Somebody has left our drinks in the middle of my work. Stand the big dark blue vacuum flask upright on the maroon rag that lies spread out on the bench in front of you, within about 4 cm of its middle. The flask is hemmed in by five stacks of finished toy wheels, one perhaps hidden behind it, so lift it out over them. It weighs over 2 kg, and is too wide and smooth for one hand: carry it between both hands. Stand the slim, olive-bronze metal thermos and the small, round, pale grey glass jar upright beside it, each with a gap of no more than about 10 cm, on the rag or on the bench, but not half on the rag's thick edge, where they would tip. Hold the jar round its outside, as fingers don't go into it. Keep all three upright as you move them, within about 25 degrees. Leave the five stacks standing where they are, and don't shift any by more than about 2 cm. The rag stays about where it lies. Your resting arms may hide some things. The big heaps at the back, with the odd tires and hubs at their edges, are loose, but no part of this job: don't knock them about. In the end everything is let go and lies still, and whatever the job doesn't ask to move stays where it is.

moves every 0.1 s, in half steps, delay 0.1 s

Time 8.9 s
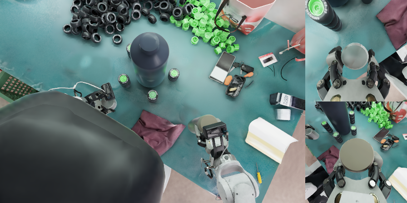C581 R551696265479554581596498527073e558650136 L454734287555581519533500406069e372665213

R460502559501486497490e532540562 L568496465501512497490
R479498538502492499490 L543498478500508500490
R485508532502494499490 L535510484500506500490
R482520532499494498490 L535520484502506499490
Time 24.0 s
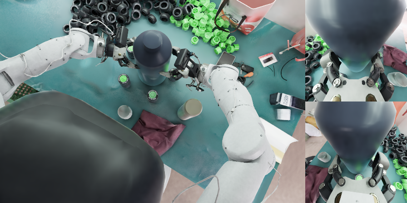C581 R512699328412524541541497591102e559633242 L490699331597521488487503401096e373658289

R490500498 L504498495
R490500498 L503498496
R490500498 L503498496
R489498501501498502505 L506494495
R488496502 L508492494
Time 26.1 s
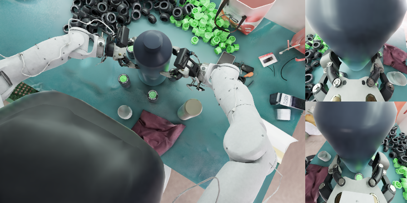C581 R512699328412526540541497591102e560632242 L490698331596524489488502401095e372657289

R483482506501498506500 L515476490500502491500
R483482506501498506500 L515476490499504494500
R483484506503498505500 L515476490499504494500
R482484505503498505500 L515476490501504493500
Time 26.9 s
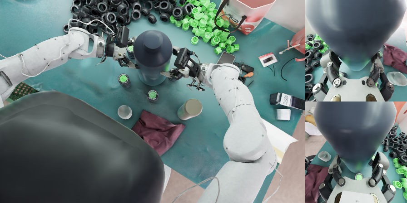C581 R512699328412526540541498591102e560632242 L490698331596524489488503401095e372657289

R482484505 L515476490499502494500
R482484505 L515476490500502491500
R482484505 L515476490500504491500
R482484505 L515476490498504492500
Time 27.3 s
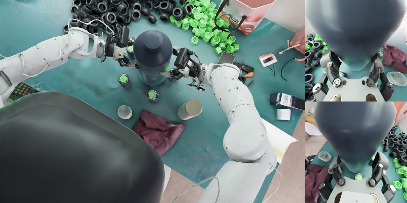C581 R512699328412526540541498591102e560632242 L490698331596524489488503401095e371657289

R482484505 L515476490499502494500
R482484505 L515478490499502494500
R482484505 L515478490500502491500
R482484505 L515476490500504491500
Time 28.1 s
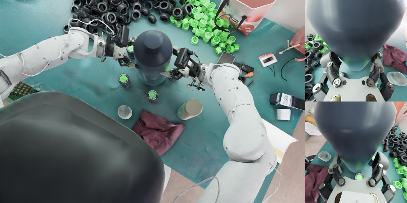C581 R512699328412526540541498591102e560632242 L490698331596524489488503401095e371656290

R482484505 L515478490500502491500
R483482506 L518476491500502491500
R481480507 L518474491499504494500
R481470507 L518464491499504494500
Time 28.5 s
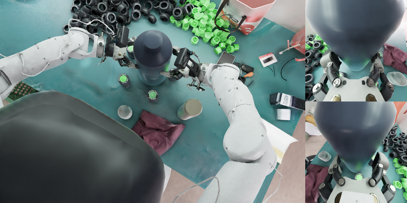C581 R512699328412526540541498591102e560632242 L490698331596524489488503401095e371656290

R480462508 L520456490498502492500
R477448507504500507500 L516442492500502491500
R473436509505500509500 L512430494502504490500
R470424511505498509500 L510418493501504488500
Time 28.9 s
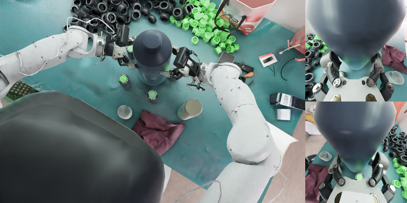C581 R512697328413528540541498591102e561628242 L490696330596526489488502401095e370654290

R471416513505498509500 L508412494501502488500
R472410510505498509500 L508406494501502488500
R473408509505500509500 L510402493501504488500
R476404510506500508500 L512400494501504488500
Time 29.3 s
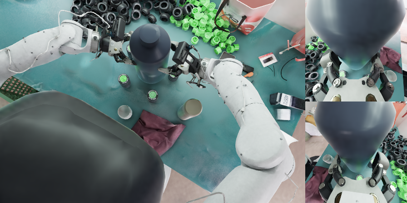C581 R510688328412528540541498591102e563621241 L488687331596526489488501401095e366650291

R479402511506498508500 L514398493503504489500
R480404510506498508500 L516400492503502489500
R481406507505498509500 L515404490502504490500
R480418506504498507500 L514416488501504488500
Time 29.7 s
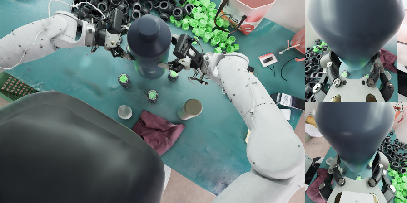C581 R509674328413527540541498591102e565612238 L487673331596526489488501401095e363643292

R479426507505498506500 L512424489503504487500
R479446507505498509500 L514444488502504490500
R480460506505498509500 L514458488502504490500
R480468506505498509500 L514464488500504491500
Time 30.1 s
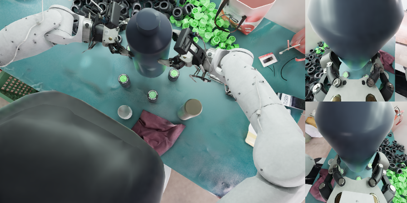C581 R509668328413528540541497591102e566607237 L487667331596525489488502401095e362641292

R480468506505498509500 L514466488500504491500
R480466506505498509500 L514466488502504490500
R480466506505498509500 L514466488502504490500
R480466506505498509500 L514466488502504490500
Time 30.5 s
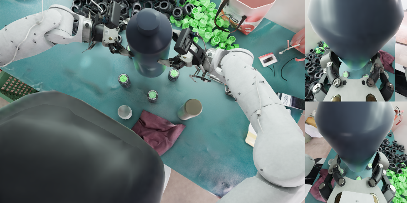C581 R509668328413527540541498591102e566607237 L487667331596525489488502401095e362640292

R480468506505498509500 L514466488499504489500
R479468499505498509500 L513466482499504489500
R480466492505500509500 L515466477500504491500
R483466480504500507500 L515466463499506489500
R483468471504500507500 L517468455499506489500
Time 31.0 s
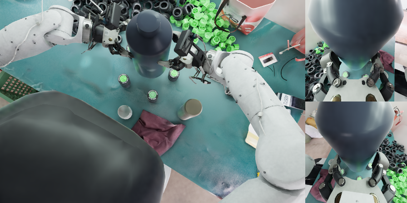C581 R509668327413527541542497591102e567606236 L487666330596526489488502401095e362640292

R483470455502502508500 L517470442499508489500
R485470445502504508500 L518470430500510491500
R485468436502504508500 L519468423497510490500
R486470433502504508500 L517468419497510490500
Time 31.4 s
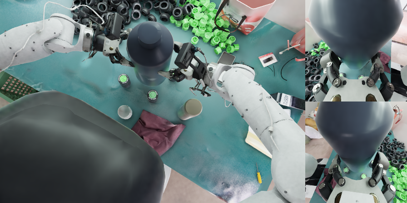C581 R510668317415527545546498589102e572601227 L489666320596525485484502401095e360639291

R485470454504500507500 L514470441497508490500
R485470454504500507500e527498452 L516470440497508490500
R488470441504502507500e532498436 L516470426500510491500
R485472454503502510500 L514472439498510492500
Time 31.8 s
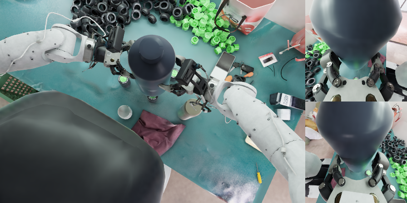C581 R511668305416527548549499587102e578599217 L490666310595525482481501402096e358638290

R485472454504502507500 L514472439498510492500
R489474438505502504500 L513472426498510492500
R486474451503500505500 L513474437497508490500
R486474451504502507500 L513474437497508490500e500514491
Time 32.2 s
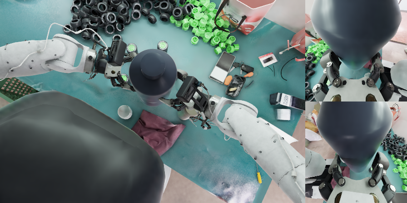C581 R512667295418527551552499585102e582599207 L491666301594525478477501403096e357637289

R489474440504504507500 L513472426498510492500
R489474452504502507500 L514472439496508493500
R490474454503502505500e513516433 L514472439497508490500
R491476439503502505500e514524409 L513472426497510490500
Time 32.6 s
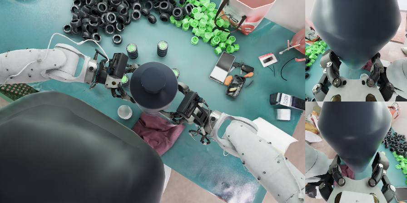C581 R512668285419526553555501583102e584599197 L492666291593526475474500403096e357638287

R489476452504502507500 L513472437495508491500
R489474452504502507500 L513472437496508493500
R491474439505502504500 L513472426498510492500
R489474452504502507500 L511472438495508491500
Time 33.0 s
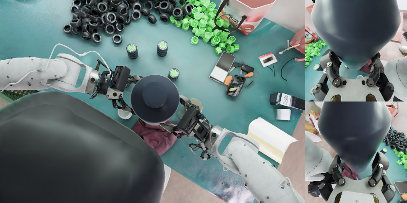C581 R513668274421527556558501581102e586603182 L493666281592526472471500404096e357640287

R489474452504502507500e484558398 L511472438495508491500
R490474438505504506500 L512472424495510491500
R487474457506502508500 L510474441495508491500
R489478456506502508500e486446485 L511482443495508491500
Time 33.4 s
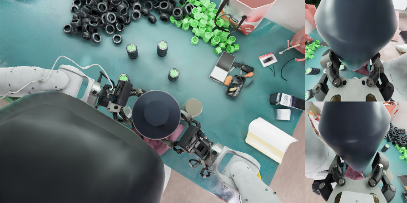C581 R514669262424528558561502579102e583609162 L494667269591526467467499406096e358644285

R489494445505504506500 L512494431495510491500
R487516453503502505500 L510514436496508493500e512546476
R486530469503500505500 L508526451495506494500e510542472
R484536486505500509500 L509532469494504492500
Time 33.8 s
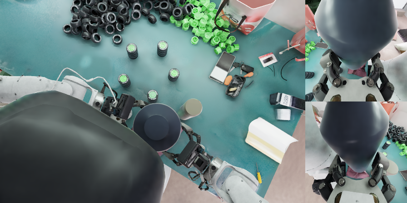C581 R515672253426528561563501577102e581601161 L495671262590526465464500407096e359649283

R485536497503500510500 L509532478494504492500
R484532504505498509500e501580479 L510530484494504492500
R485528506505498509500 L511524486495502491500
R483506502505498509500 L510502484495502491500
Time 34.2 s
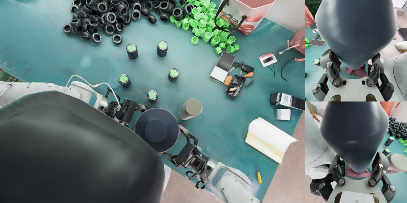C581 R515686251426528561563501577102e582616157 L495685260590526464463499407096e361654280

R483498502505500509500 L510494484495502491500
R485500506506498508500 L511496486495502489500
R484494504505498509500 L511490486495502489500
R485490506506500508500 L511486486495504491500
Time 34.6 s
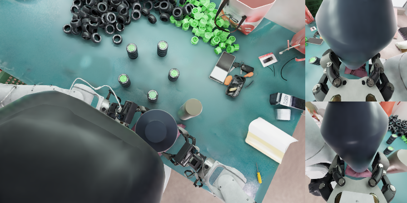C581 R515691251426529560563501577102e580626153 L495690259590526464463498407096e361656278

R485492506506500508500 L513488486495502491500
R485494506504500507500 L512490485497502490500
R500500500500500500500 L500500500500500500500
R500500500 L500500500500500500500
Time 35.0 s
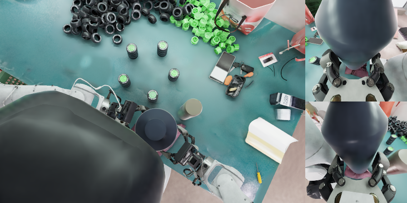C581 R515693252426527561564501577103e578631151 L495692260590525464463499407096e362656278

R494488501 L499488498
R497486499 L499488498
R496488500 L499490498
R496492500 L501490497
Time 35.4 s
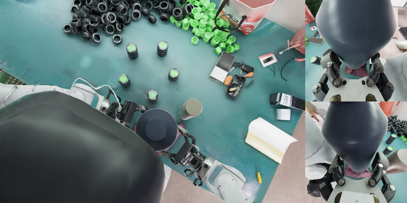C581 R515692252426528561564501577101e579629152 L495692260590526464463499407094e361656278

R496492500 L501490497
R496492502 L501492497
R496492502 L501492497
R496494500 L501492497
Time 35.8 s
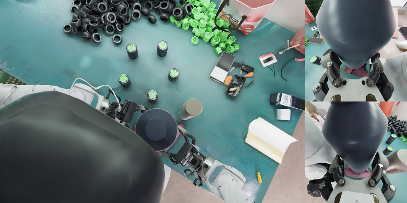C581 R515692252426528561564501577100e579629152 L494692260590526464463499407093e361656278

R496494500 L501492497
R500498504502500504514 L504496503499500498514
R506500508 L504500507499500498506
R513506511501502502505 L502510512500500500509
R515510512 L500516518501500502505
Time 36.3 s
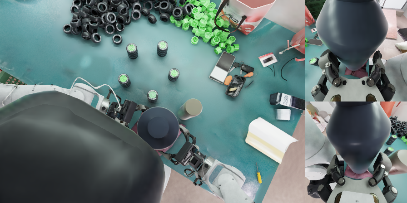C581 R515692252425526561563502577112e578631151 L495690260590524463463499407102e362656278

R512508510500502500504 L499514516501498502513
R510506506500500500506 L499512512501498502510
R518500495500500500508 L485506514502500504510
R530494489500502500505 L472500519502500504506
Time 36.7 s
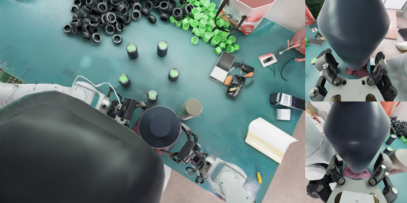C581 R517693253425525561563502578116e577632151 L495691262590523463462499407115e361655279

R544488475 L457492526
R550486470 L448490527
R533498476 L464498521
R528500481e510440542 L471498517
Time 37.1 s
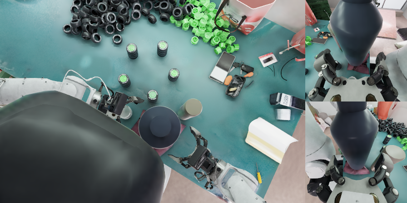C581 R524689249425525561564502577119e583616159 L487688266590523463462499407119e356647280

R531490482e507440539 L468492516
R530494480 L466496517
R527494486 L473498514
R521494493 L480502510
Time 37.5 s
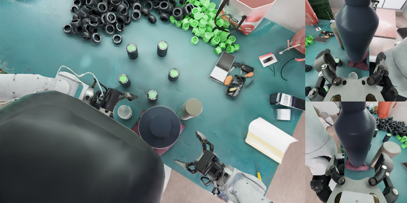C581 R529687245425525561563502577119e584606165 L482685269590524463462499407119e353640281

R517496494 L483502511
R517496494 L485502510
R518496495 L485502510
R518496495 L484502508
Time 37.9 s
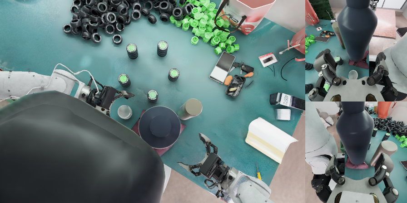C581 R532686244425525561563502577119e583602167 L479684270590524463462499407119e352635282

R517496494 L484502508
R513496495 L487504509
R509498500 L490506507
R507500501 L494508505
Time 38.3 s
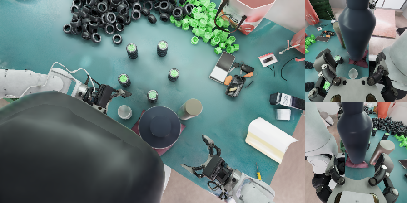C581 R533685243425526561563502577119e583600167 L477683271590524463462499407119e351632282

R505502502 L497508504
R505502502 L497508504
R504502500 L497508504
R504500500 L497508504
R503500501 L497506504
L497504504
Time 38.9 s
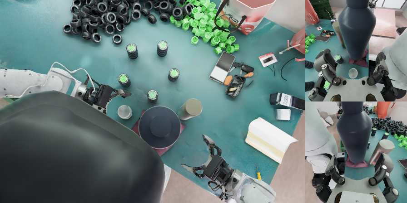C581 R534685243425526561564502577119e583599167 L477683271590524463462499407119e351632283

L499504503
hold
hold
hold
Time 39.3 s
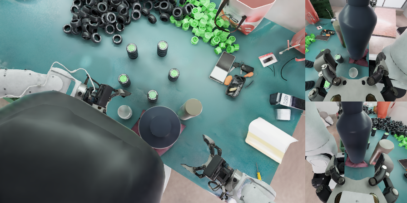C581 R534685243425526561564502577119e583599167 L477684271590525464463499407119e351631283

hold
hold
hold
hold
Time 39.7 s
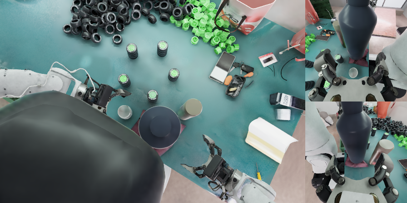C581 R534685243425526561564502577119e583599167 L477684271590525464463499407119e351631283

hold
hold
hold
hold
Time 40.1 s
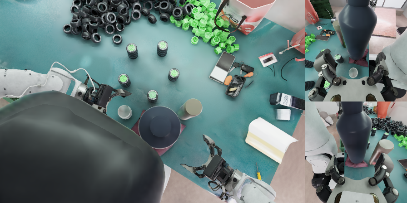C581 R534685243425526561564502577119e583599167 L477684271590525464463499407119e351632283

hold
hold
hold
hold
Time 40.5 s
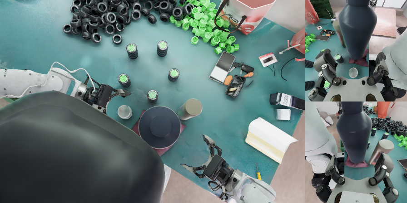C581 R534685243425526561564502577119e583599167 L477684271590525464463499407119e351632283

done
